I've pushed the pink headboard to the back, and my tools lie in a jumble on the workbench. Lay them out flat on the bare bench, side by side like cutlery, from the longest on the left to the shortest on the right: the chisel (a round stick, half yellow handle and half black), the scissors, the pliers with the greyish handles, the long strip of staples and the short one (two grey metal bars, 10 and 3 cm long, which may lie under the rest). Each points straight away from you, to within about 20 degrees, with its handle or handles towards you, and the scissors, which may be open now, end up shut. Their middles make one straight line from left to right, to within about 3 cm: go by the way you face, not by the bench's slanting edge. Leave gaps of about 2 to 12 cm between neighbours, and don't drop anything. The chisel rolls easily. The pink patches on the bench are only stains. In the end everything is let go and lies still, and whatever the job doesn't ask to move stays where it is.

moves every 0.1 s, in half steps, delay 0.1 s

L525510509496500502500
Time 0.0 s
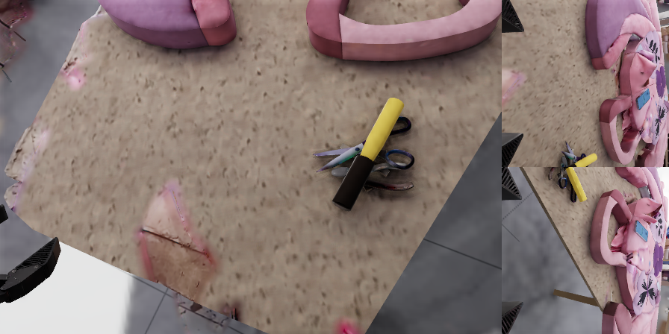C567 R610638273476559577595500530103e587646173 L393637288539558571588499453104e395646188

L547522515492500504500
L582534525488504507490
L600544532487504509490
L616550535494510508485
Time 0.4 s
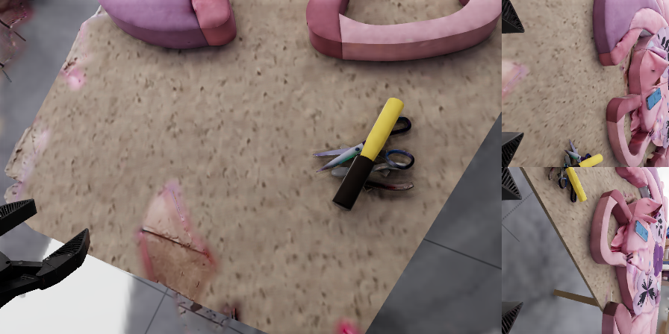C567 R610638273476559577595500530103e587646173 L403643292536564568589499455100e394646190

L575528521494508506490
L534506506490500501494e414416497
L551518519484494507500e374388542
L592532529479494513493e342336564
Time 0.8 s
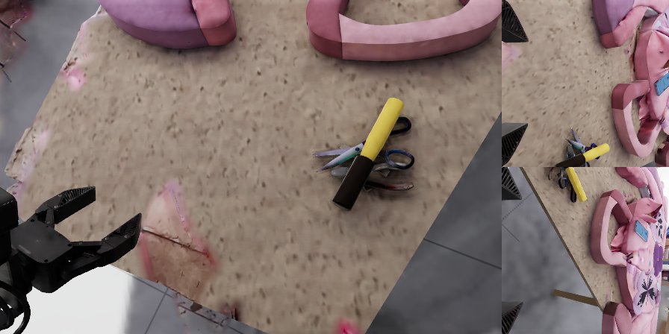C567 R610638273476559577595500530103e587646173 L416651297537567564587500451088e389645195

L640540534475496516493e326292603
L678548535469496516488e321248655
L702562530461492516491e333186718
L706584526451484517487e377100792
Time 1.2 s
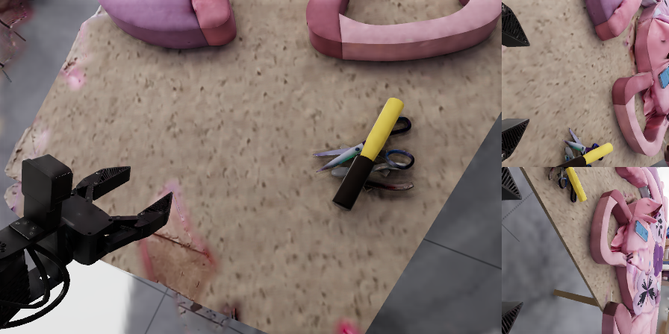C567 R610638273476559577595500530103e587646173 L434652307540567563582506442077e376628206

L681614517439472522491e459056845
L588638505436458532494e512120800
L567666520436452542491e608170822
L584674533443458546492e684250826
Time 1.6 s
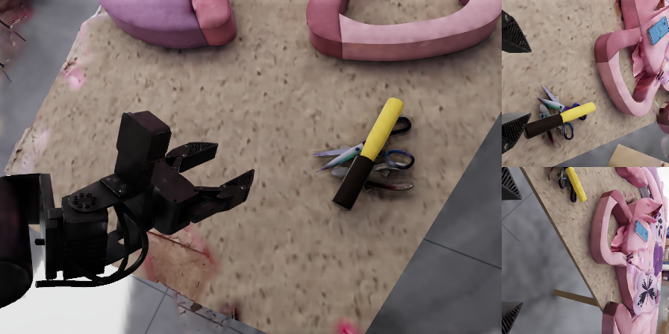C567 R610638273476559577595500530103e587646173 L461655310542575551580496440067e369592236

L617664541452472543491e735336808
L651650543460486536494e763416771
L679630539468496530500e766480716
L686608533473504522500e746522655
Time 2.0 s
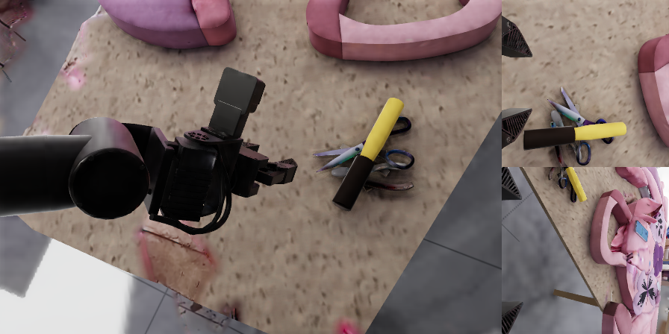C567 R610638273476559577595500530103e587646173 L478676320519591536589500454058e396569272

L664582524479508513500
L624560525483506509500
L586542523488502507500
L567530520492502504500e569550516
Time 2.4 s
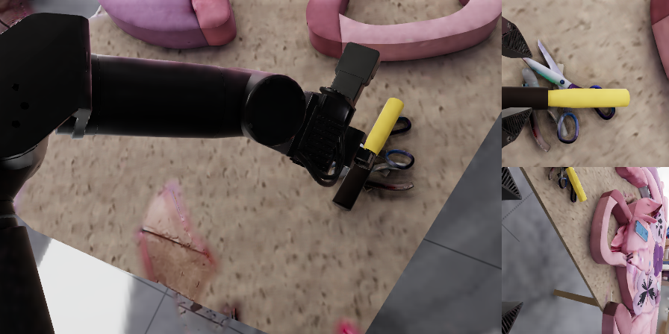C567 R610638273476559577595500530103e587646173 L504689326513596523587500451058e429575289

L534518506e529538508
L516508499
hold
hold
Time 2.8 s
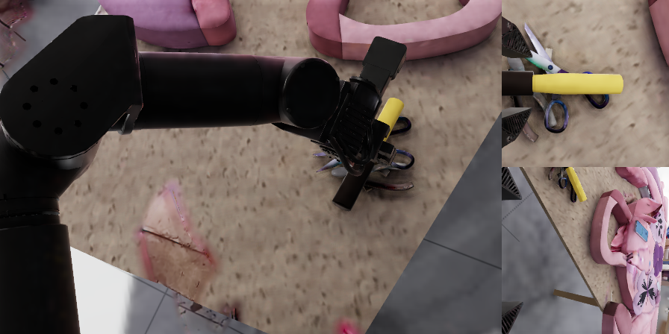C567 R610638273476559577595500530103e587646173 L508691326512597521587500450058e435580290

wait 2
L504524506
L507546510
L507566510
L507570512e510572503
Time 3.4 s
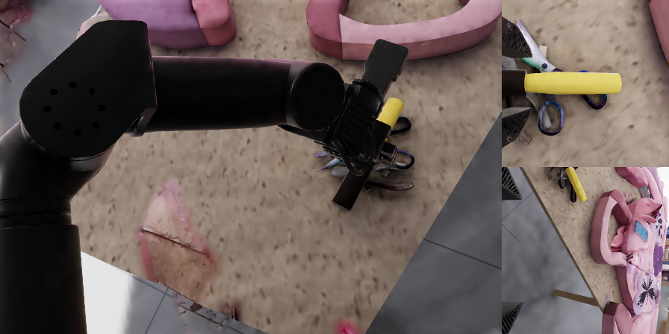C567 R610638273476559577595500530103e587646173 L510696328513597521587500450058e437584291

L504556508e500568502
L506544500
L502522500500498498460
L502508500500500500460
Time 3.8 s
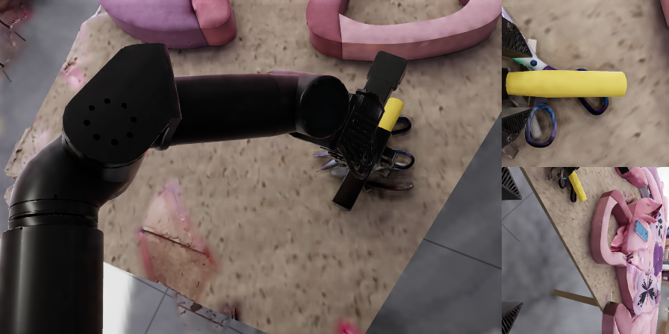C567 R610638273476559577595500530103e587646173 L511706330513597522587500450049e439593291

L498502498500500500460
L498500500500500500465
L498500500500500500464
L498500500500500500464
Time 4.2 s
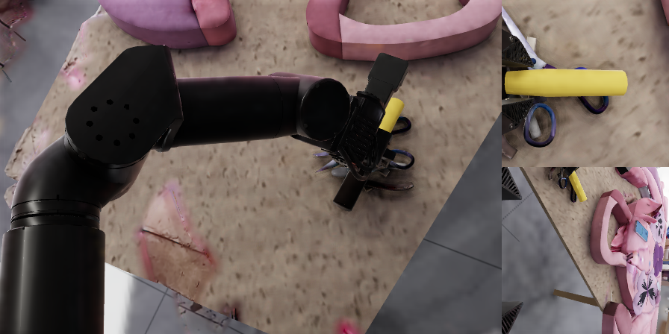C567 R610638273476559577595500530103e587646173 L511706330512597522587500450037e439594291

L498490500
L498480500
L500460504e478496499
L502446506e474494500
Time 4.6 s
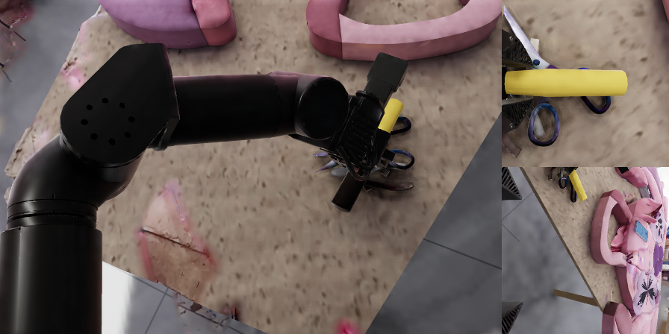C567 R610638273476559577595500530103e587646173 L510704329512597521586501450037e438593291

L506452504
L504460502
L502474506
L502486506
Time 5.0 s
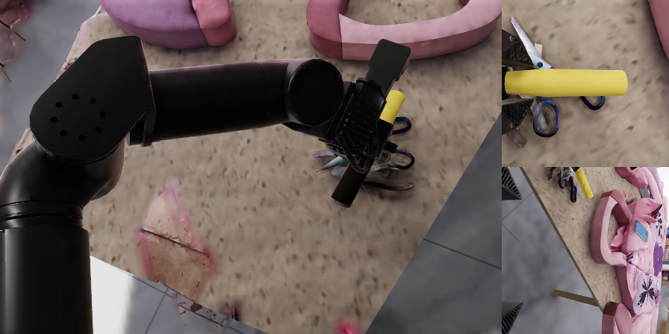C567 R610638273476559577595500530103e587646173 L510696329512597521587500450037e435591291

L500494504
L502496502
L502496504
L502496504
L502496502
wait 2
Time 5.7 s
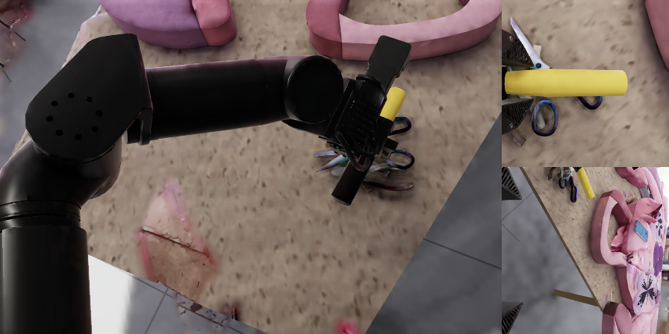C567 R610638273476559577595500530103e587646173 L511695330512597522587500450037e435589291

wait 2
L482484495498520506490
L463470488497542510490
L431472490497558514490
L409482485497568516490
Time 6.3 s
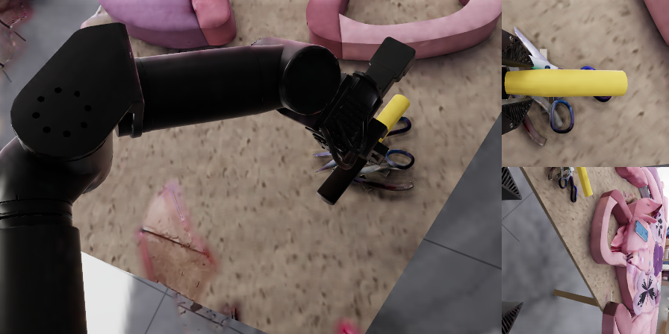C567 R610638273476559577595500530103e587646173 L504691326512598516569503428037e432585291

L397494480495572516490e451476493
L398496476493572514490e441482490
L402500472491570511490
L400500468490572509490
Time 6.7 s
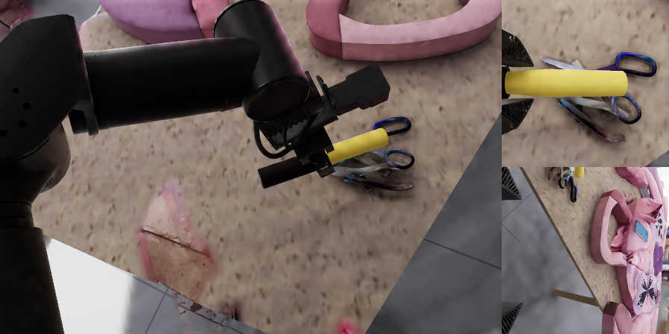C567 R610638273476559577595500530103e587646173 L485691322509599505522503402037e422579288

L394502468490572507490
L392502468490572507490
L390502471490570505490
L390502473490570503490
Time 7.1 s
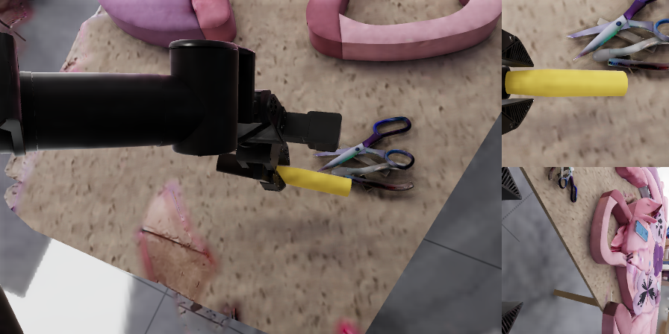C567 R610638273476559577595500530103e587646173 L466691316506600495467497406037e408573283

L388502473488570501490
L388504473488570499490e427512460
L388506477488568495490e434526464
L392508474486566493490
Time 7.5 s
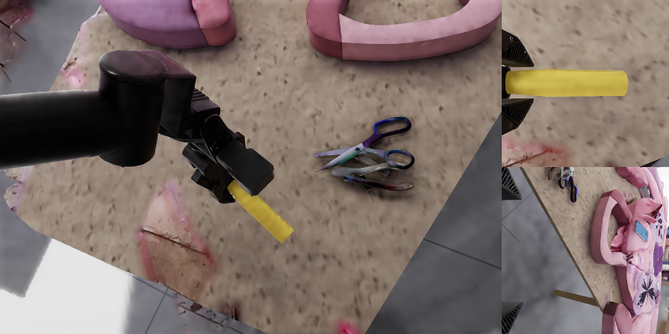C567 R610638273476559577595500530103e587646173 L445691310503599484422492438037e397573276

L394520474486566493490
L396528476485568491490
L412552477483566489490
L431570482483564489490
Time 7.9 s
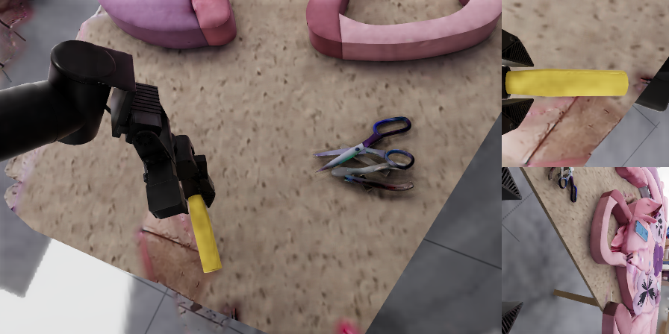C567 R610638273476559577595500530103e587646173 L425696305500597474401496485037e394581276

L465572486488544493490
L489566491492524494490e531566522
L502552494496512496490
L504544494
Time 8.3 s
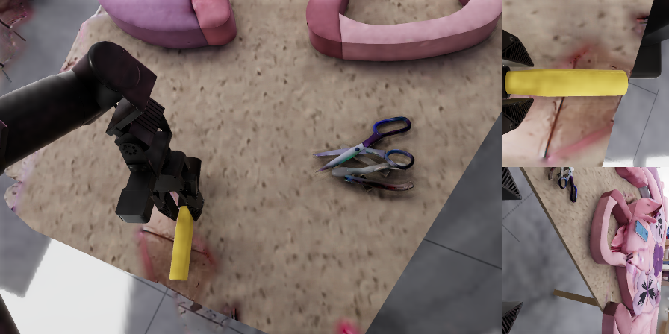C567 R610638273476559577595500530103e587646173 L420707304498595470400500508037e399591281

L502524494498500500514
L500510496498500502512
L500502498500500502511
hold
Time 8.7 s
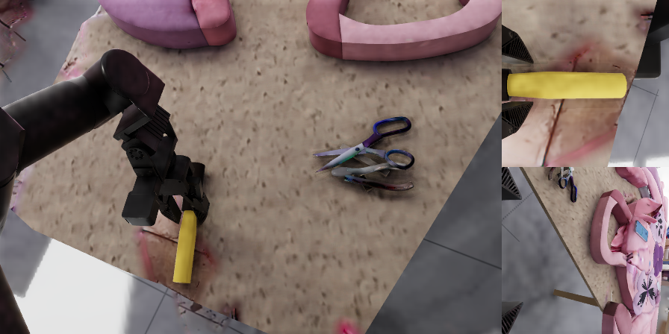C567 R610638273476559577595500530103e587646173 L421710304498595469400500508047e401595282

L498504498
L496504498
L498502498
hold
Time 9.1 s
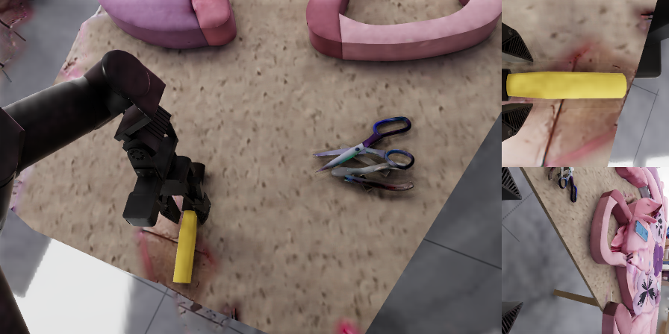C567 R610638273476559577595500530103e587646173 L421711303497595469400500508048e400594281

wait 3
L500474500500498500500
L500446500500494500500
L521418515504470502500
L542404526504450504500
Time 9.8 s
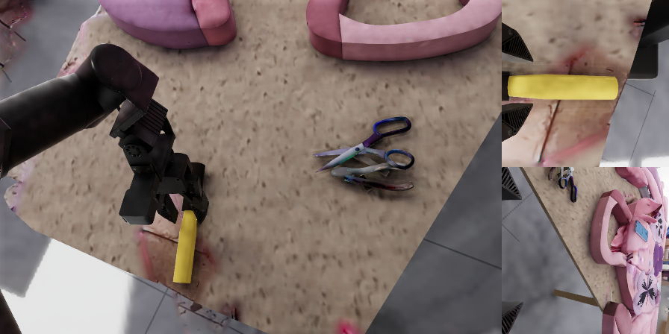C567 R610638273476559577595500530103e587646173 L422704303498595468400499502048e399590280

L575424540504440504500
L601450552504436506500
L617476549500436506500
L623488551498436504500
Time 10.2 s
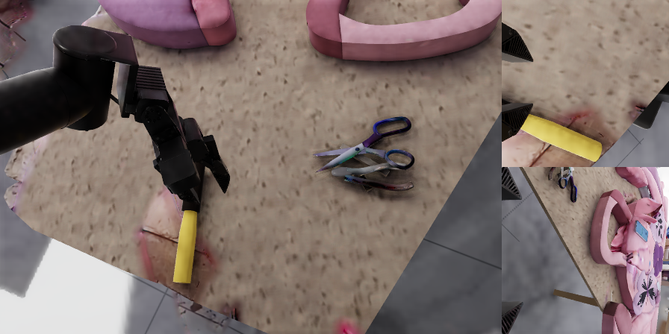C567 R610638273476559577595500530103e587646173 L443691313511596473413496452048e399580279

L625494549494438502500e544506525
L627496548492438502500e550514529
L631498546492436500500
L633498548490438501500
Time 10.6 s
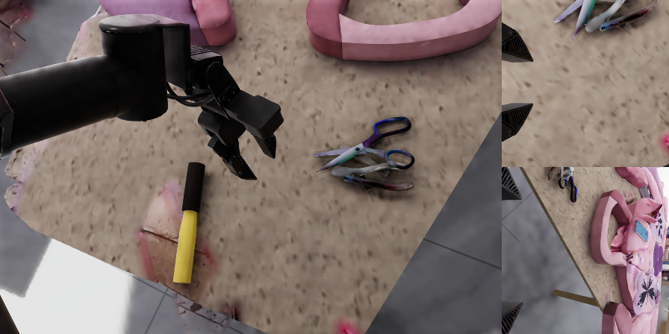C567 R610638273476559577595500530103e587646173 L468690324521595476446491416048e410581285

L631498550488438501505
L633500552488438499505
L625508547486442499500
L615516541486448499500
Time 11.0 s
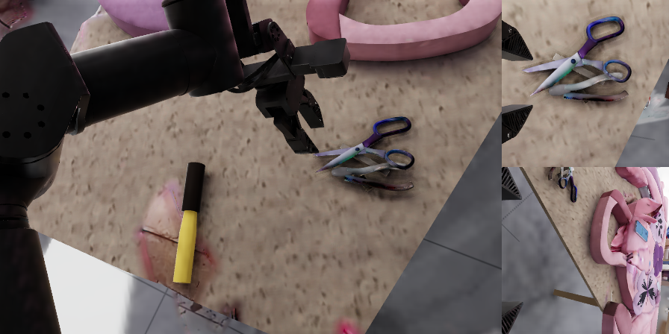C567 R610638273476559577595500530103e587646173 L490690334531593479484483403052e424585290

L578534525488460499500e566564506
L545546511492470498500e538564500
L518534501494482496500
L510512497
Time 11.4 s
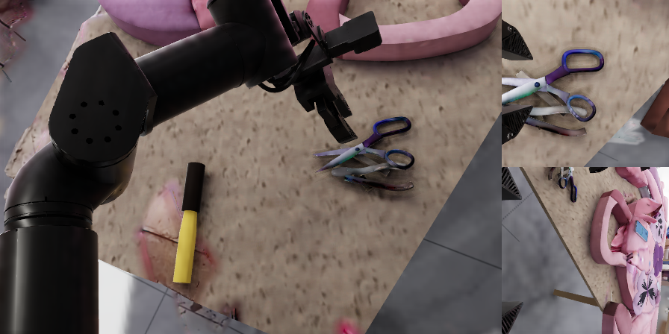C567 R610638273476559577595500530103e587646173 L503696338537591481511475404052e436595291

L504500502
hold
hold
hold
hold
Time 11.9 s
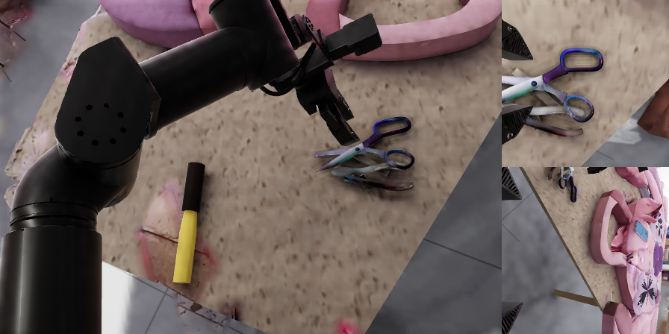C567 R610638273476559577595500530103e587646173 L503696338537591481511475404052e437597291

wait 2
L506514498
L512530495
L519548487500500502500
L521556487
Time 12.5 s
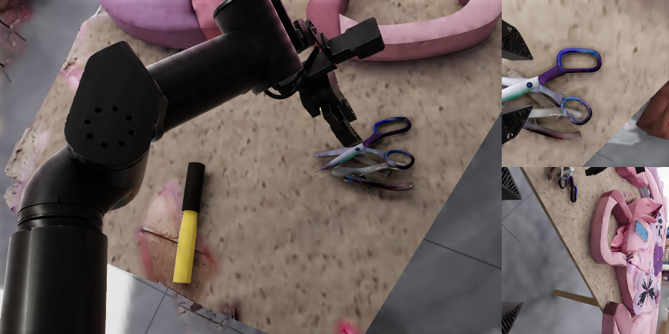C567 R610638273476559577595500530103e587646173 L506701338537591482512476404052e439600291

L521552485
L515548487500502502500
L511536491
L508526492e508530494
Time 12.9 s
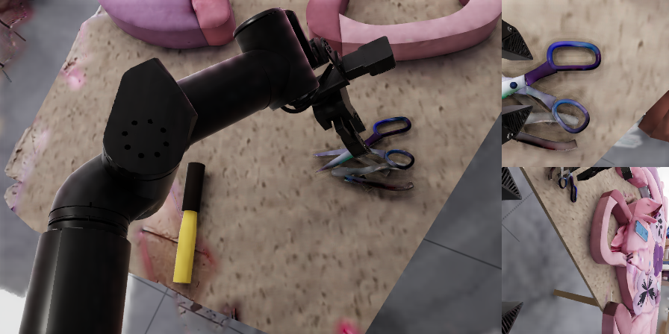C567 R610638273476559577595500530103e587646173 L509710336537591482511476404052e444606289

L504514496500500502460e500520496
L506506494498498498460
L498502498500498500460
L494504498500500502474
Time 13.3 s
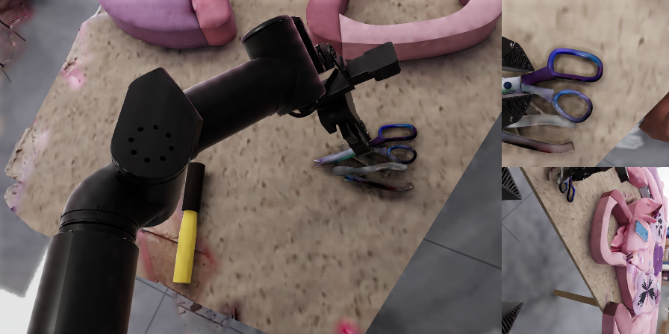C567 R610638273476559577595500530103e587646173 L511711336537591482511476403021e445608289

L494504498498500502484
L494504498498500502484
L496504498500500502484
L496490500
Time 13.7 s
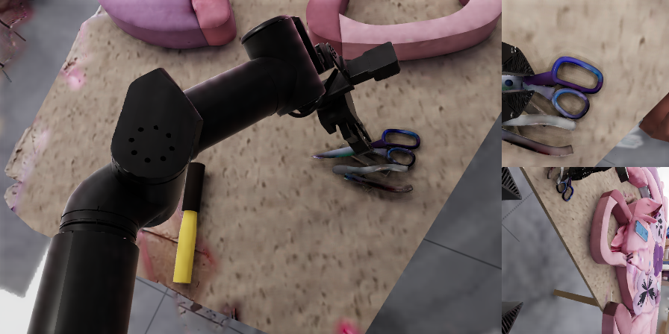C567 R610638273476559577595500530103e587646173 L510711336536591482511476404017e444608289

L496478500
L498460502
L500446506
L502446508
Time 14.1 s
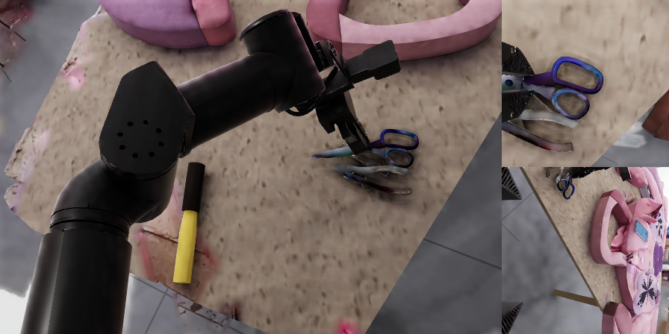C567 R610638273476559577595500530103e587646173 L509707335535592481512476404017e443606290

L502452508e478482503
L502470506e484494501
L508486502
L504498498
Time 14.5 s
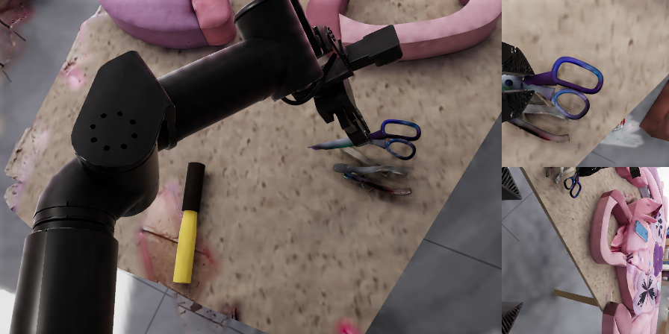C567 R610638273476559577595500530103e587646173 L509700336535592482512476404017e440602290

L502496500
L502494502
L502494502
L502496502
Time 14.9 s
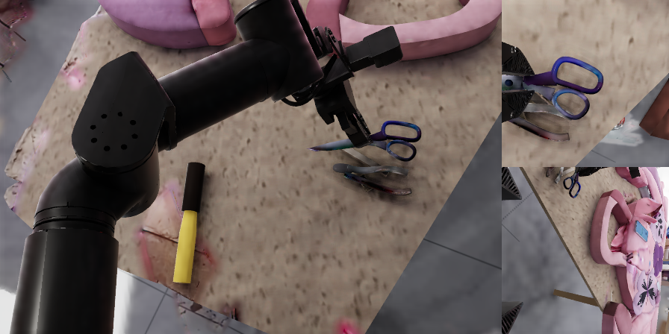C567 R610638273476559577595500530103e587646173 L510700335535592481512476404017e440602290

hold
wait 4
L477500487504516502490
L456500473506534506490
L425500460508552508490
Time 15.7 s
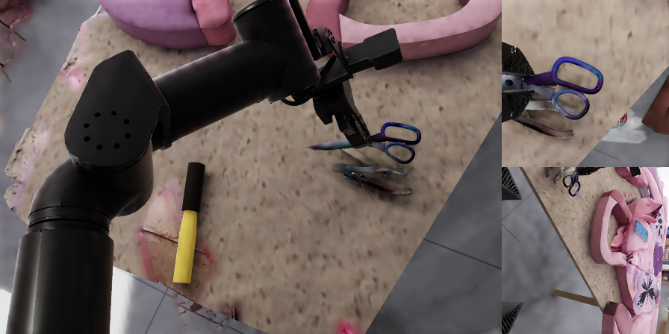C567 R610638273476559577595500530103e587646173 L507700334534592480504478403017e437601290

L411498453510562507490
L399498450506566508490
L399498448504568506490
L401498448502568504490e435486488
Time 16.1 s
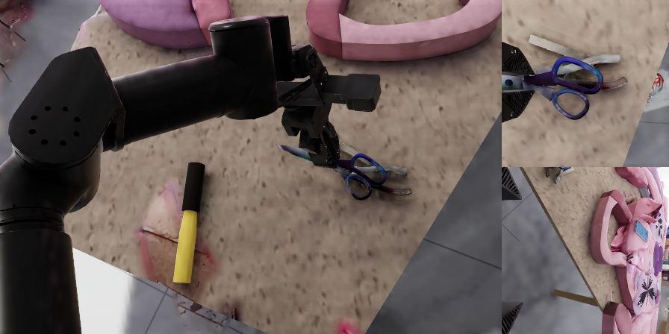C567 R610638273476559577595500530103e587646173 L491700324519595474460483410017e425595290

L399498448500568504490e441492486
L403500448496568500490
L403500446492568500490
L403504448490566501490
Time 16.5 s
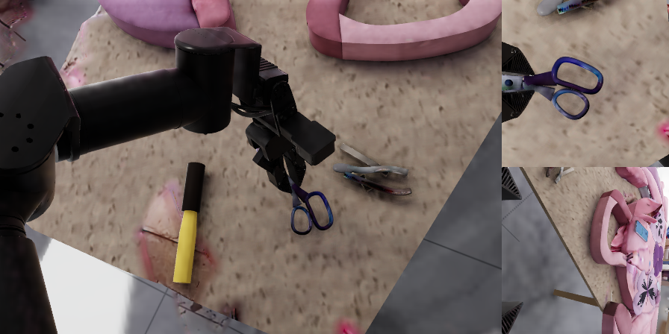C567 R610638273476559577595500530103e587646173 L471699313502594467421482442017e414593288

L405508450488566499490
L413524453484562499490
L421540457484556499490
L452554471488538499490
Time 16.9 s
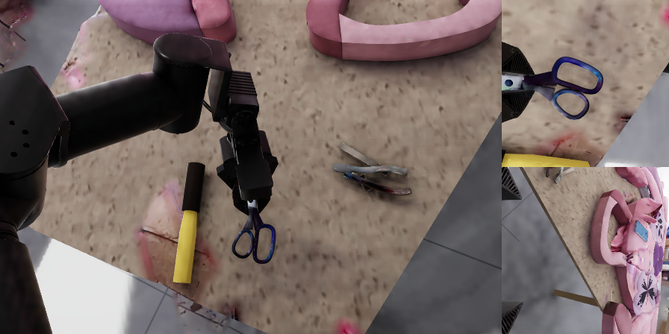C567 R610638273476559577595500530103e587646173 L451702303485591462402480492017e412597286

L481558481492520498490
L497548488496508500490
L502538492
L504520496498500500514
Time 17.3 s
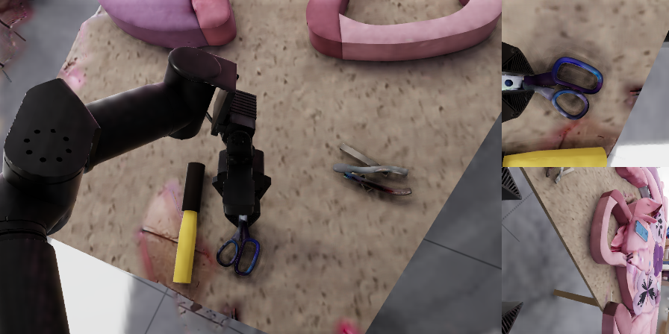C567 R610638273476559577595500530103e587646173 L448710301482590460402480501017e416603287

L502508496498500500513
L502502496498502500511
L502502496
L504502496
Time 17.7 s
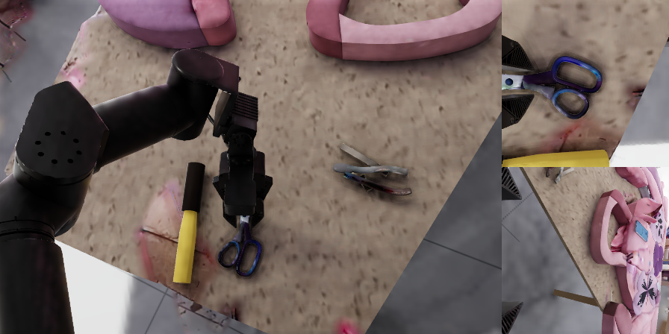C567 R610638273476559577595500530103e587646173 L448712301481590460402480501028e417605287

L502502496
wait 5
L502476502502498500500
L504450502
L527438518516476505506
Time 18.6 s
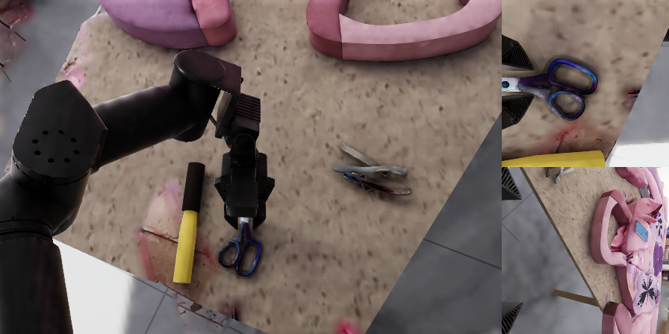C567 R610638273476559577595500530103e587646173 L449709300481589459402480501028e416603287

L552440529529456510506
L578450529533448510510
L594462536537444508508
L602474536536442504511
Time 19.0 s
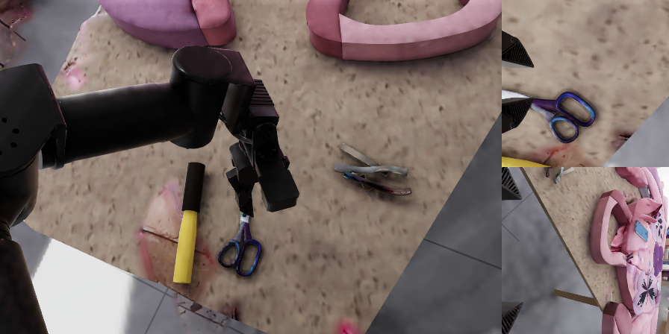C567 R610638273476559577595500530103e587646173 L461700305486595472410476464036e412591287

L608482534534442502508
L608486534532442500511
L612488529532442496508
L608492528530442492505e567548514
